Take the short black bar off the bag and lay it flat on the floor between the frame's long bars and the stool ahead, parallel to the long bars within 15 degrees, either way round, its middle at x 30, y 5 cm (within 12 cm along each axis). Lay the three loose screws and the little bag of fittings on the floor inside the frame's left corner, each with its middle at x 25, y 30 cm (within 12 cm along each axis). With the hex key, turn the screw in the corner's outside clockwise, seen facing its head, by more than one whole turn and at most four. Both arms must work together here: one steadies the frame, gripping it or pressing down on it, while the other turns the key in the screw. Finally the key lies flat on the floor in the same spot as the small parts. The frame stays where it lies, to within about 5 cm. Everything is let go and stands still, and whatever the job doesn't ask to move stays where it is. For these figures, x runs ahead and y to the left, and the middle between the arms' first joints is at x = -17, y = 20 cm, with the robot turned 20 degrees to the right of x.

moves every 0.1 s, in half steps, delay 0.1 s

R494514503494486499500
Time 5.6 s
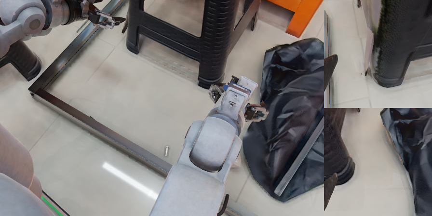C563 R553685353541560568586499449102e484638220 L466683422558559557571499429102e356640317

R488526504488472498500
R492532503483466496500
R491534505483464496500e598460491
R493534505483464496500e599456499
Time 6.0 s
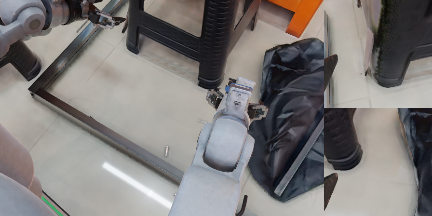C563 R550690354528565570594495467102e496633218 L466683422558559557571499429102e356640317

R492534503483464496500
R489534506483466496500
R490534503483466496500
R491532505485464496500e570462529
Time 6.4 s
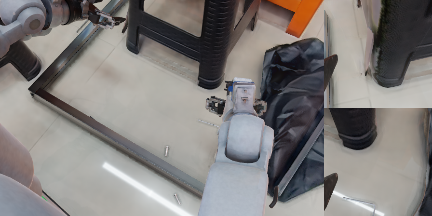C563 R548696355514572568599491489102e511626219 L466683422558559557571499429102e356640317

R495532505485466496500e567462536
R494534503483466494500
R492534503483464496500
R494534503483466496500
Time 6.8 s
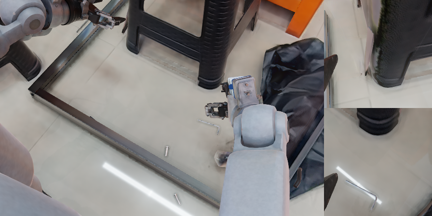C563 R545703356498580561598489519102e524619227 L466683422558559557571499429102e356640317

R498532502483466496500
R493532505483466496500
R495532507483466496500
R493534505483466496500
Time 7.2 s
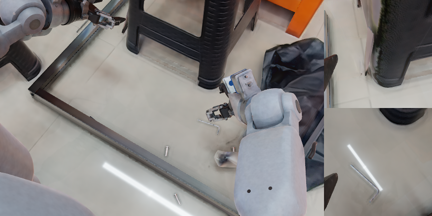C563 R543710357486586549589490544102e531616238 L466683422558559557571499429102e356640317

R495532505485466496500
R498520502492480497500
R500518502492484497500
R496522499490480497500
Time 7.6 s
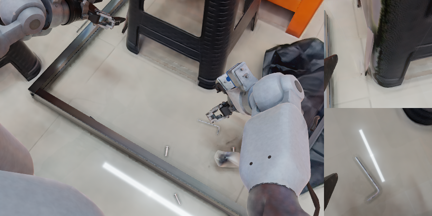C563 R541715358479590538579493561102e533614250 L466683422558559557571499429102e356640317

R493518505490478499500
R500512500494488499500
R504510499494492499500
R500514498494488499500
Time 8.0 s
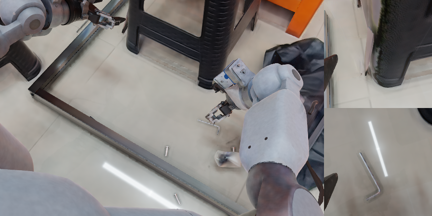C563 R540717359476592531572495570102e533613257 L466683422558559557571499429102e356640317

R497514504494484499500
R498514500492484497500
R498512500494488499500
R500506500498494498500
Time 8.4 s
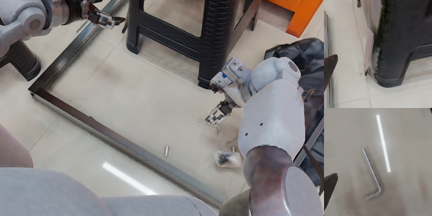C563 R539720359474594523564499577102e533612264 L466683422558559557571499429102e356640317

R503504496
hold
hold
hold
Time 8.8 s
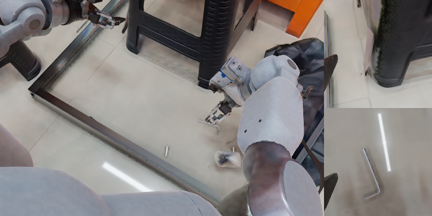C563 R539721359474594522562499578102e532612265 L466683422558559557571499429102e356640317

R504516485498490500460
R505532473498480500460
R508540465498476500460
R508538465498476500460
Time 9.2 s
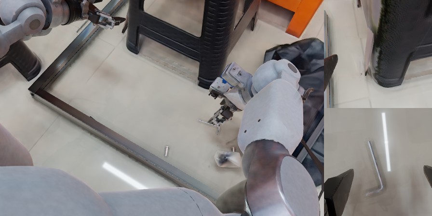C563 R540724356472594520556499583073e532612267 L466683422558559557571499429102e356640317

R505522479498486500460
R498522496500496500466
R493524505500500500482
R488528504500500500493
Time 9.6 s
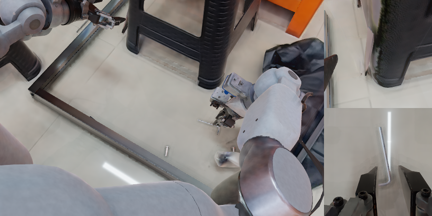C563 R540730353470594517547499588020e530613270 L466683422558559557571499429102e356640317

R492524501
R494520501
R494516501
R494514501
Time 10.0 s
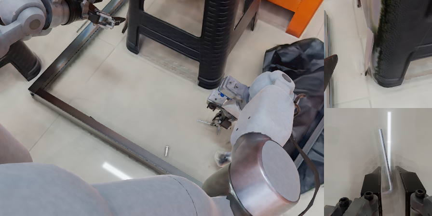C563 R539734353470594517547499588016e528614274 L466683422558559557571499429102e356640317

R496516501
R496516501
R496512501
R498506500
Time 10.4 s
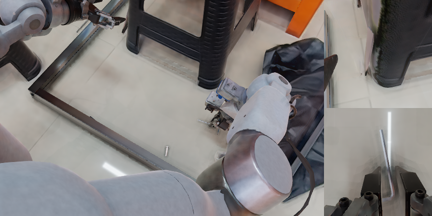C563 R538737354470594517547499588016e526615276 L466683422558559557571499429102e356640317

R498504498
R498504498
R498504498
R498504496
R498504496
R498504496
R498504496
R498504496
R498504496
R498504496
R498504496
R498504496
R498504496498500500484
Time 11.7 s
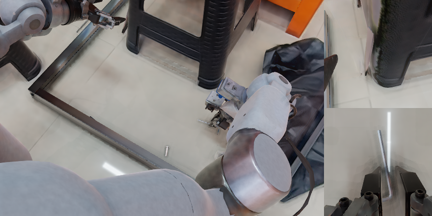C563 R538737354470594517547499588016e526615276 L466683422558559557571499429102e356640317

R498504496498500500484
R503480496500500500492
R509454495
R514438496
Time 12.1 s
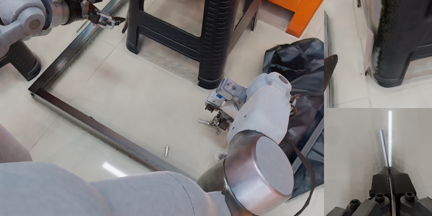C563 R539735352471594516547500588004e527615274 L466683422558559557571499429102e356640317

R506434503
R503456508
R501480508
R497492506
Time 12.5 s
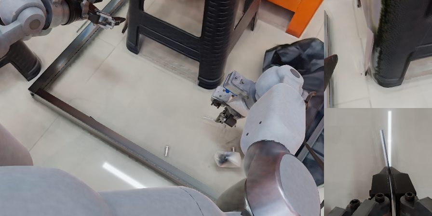C563 R541727352471594517547499588004e532612267 L466683422558559557571499429102e356640317

R499494504
R499496504
R501496504
hold
hold
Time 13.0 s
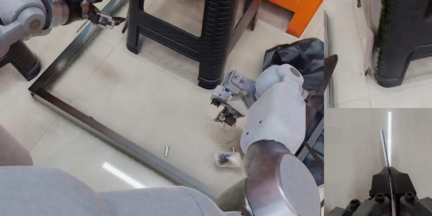C563 R540726352470594517547499588003e532612267 L466683422558559557571499429102e356640317

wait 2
R471500508502508504497
R442500518507518507497
R424504518509520511497
R421504516509520511497
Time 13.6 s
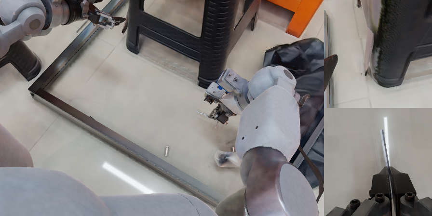C563 R534726355469592522555498584003e531614264 L466683422558559557571499429102e356640317

R426502518507520509497
R424500518507520509497
R424500518509520511497
R425502516509520511497
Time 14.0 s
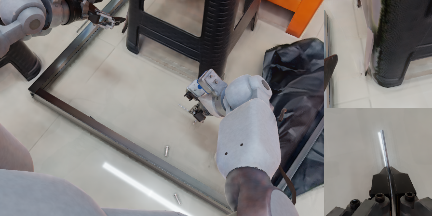C563 R521726359467589531565498576003e528618257 L466683422558559557571499429102e356640317

R427504513507520509497
R425502516507520509497
R422502518509520511497
R422502518509520511497
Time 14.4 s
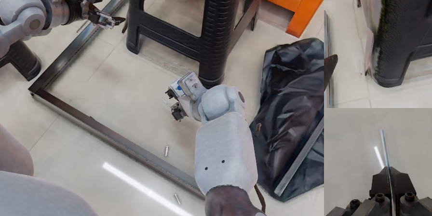C563 R505726363467584543577498563003e522625250 L466683422558559557571499429102e356640317

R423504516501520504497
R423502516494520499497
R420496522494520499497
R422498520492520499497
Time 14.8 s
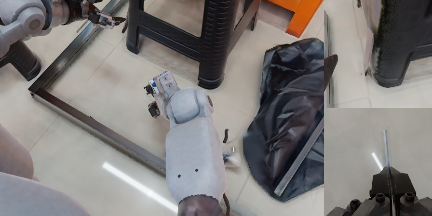C563 R491727367473584547586500551002e514631248 L466683422558559557571499429102e356640317

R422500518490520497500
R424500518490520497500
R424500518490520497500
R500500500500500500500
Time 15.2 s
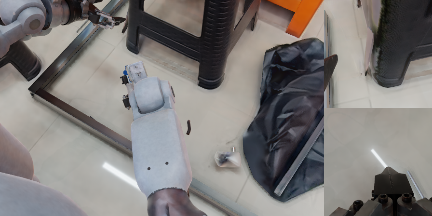C563 R475726371479586546593503536000e506635251 L466683422558559557571499429102e356640317

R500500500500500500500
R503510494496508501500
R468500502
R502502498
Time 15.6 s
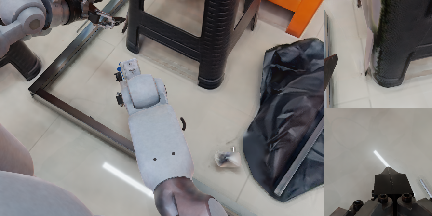C563 R473726372479586546594505535000e511632255 L466683422558559557571499429102e356640317

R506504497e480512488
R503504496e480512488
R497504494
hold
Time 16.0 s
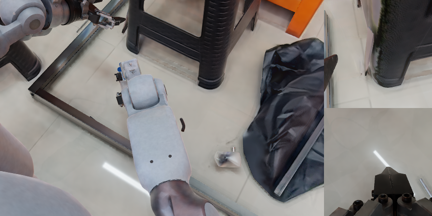C563 R473726372479586546594505534000e509633254 L466683422558559557571499429102e356640317

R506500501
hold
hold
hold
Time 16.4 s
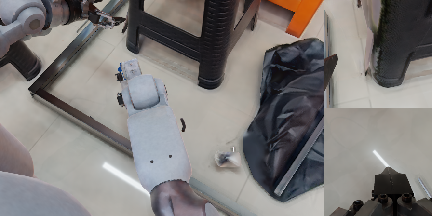C563 R473726372479586546594504534000e509633254 L466683422558559557571499429102e356640317

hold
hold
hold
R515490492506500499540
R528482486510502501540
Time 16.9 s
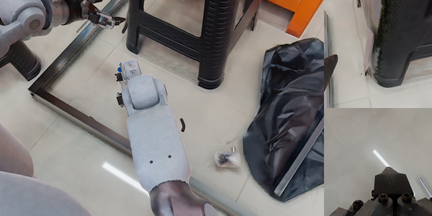C563 R473726372479586547594504535004e509633253 L466683422558559557571499429102e356640317

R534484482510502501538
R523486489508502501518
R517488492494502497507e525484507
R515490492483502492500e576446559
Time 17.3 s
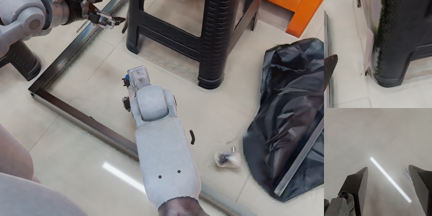C563 R479723368480584550594503533044e513631248 L466683422558559557571499429102e356640317

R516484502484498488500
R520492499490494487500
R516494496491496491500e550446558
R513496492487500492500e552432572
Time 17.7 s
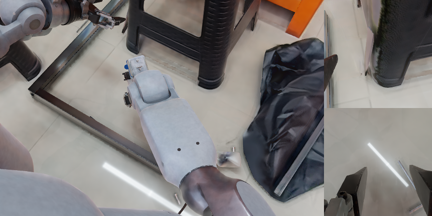C563 R480722368484590541595502532045e525621260 L466683422558559557571499429102e356640317

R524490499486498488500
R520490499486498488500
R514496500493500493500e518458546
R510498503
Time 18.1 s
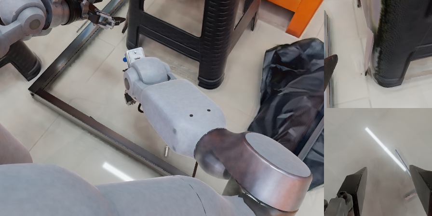C563 R483720367489594533595500532045e532610272 L466683422558559557571499429102e356640317

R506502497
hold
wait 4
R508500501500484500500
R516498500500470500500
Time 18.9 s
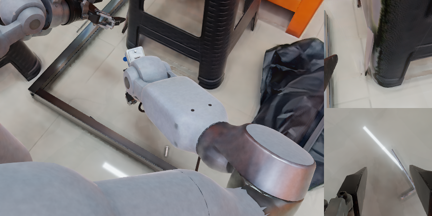C563 R483720367490594533595499532045e533608274 L466683422558559557571499429102e356640317

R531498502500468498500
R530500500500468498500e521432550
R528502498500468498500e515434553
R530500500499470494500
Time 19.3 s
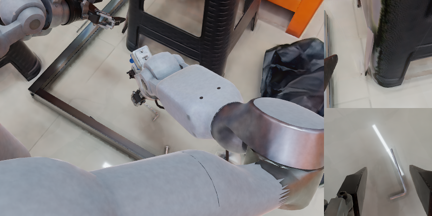C563 R486720367481594530586501552045e537598280 L466683422558559557571499429102e356640317

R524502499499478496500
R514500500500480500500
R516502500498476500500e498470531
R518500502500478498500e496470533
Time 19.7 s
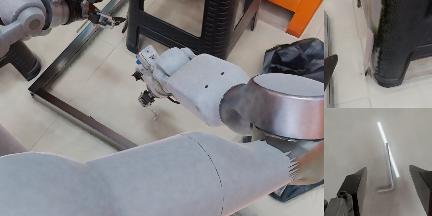C563 R490720366476594525573500568045e538590286 L466683422558559557571499429102e356640317

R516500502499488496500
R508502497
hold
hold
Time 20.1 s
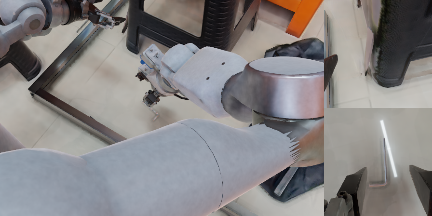C563 R492720367476594524568499573045e538587290 L466683422558559557571499429102e356640317

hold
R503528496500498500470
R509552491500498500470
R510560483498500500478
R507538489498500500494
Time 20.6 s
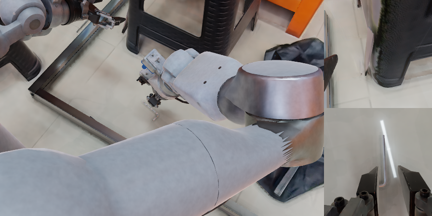C563 R493726366475594524567499574019e536590291 L466683422558559557571499429102e356640317

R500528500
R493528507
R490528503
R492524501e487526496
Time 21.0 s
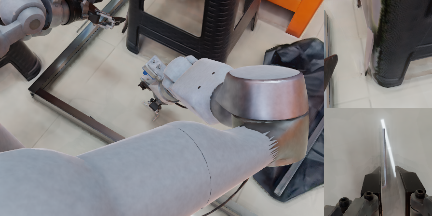C563 R493732366475594523567499574016e533594292 L466683422558559557571499429102e356640317

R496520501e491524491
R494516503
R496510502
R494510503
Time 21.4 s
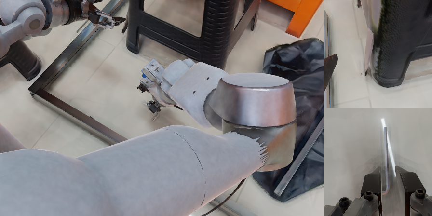C563 R492735366476594523567499574016e531598291 L466683422558559557571499429102e356640317

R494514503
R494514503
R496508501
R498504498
